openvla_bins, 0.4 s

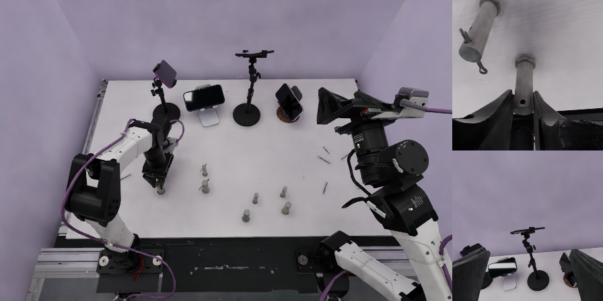R 246 -119 617, -10 -96 26, 93 0 36, 86. L -226 112 991, -1 54 84, 98 18 -11, 19. Camera 960, 0 -52 -85

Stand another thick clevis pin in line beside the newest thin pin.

128 128 128 128 128 128 255 124 128 133 127 125 126 0
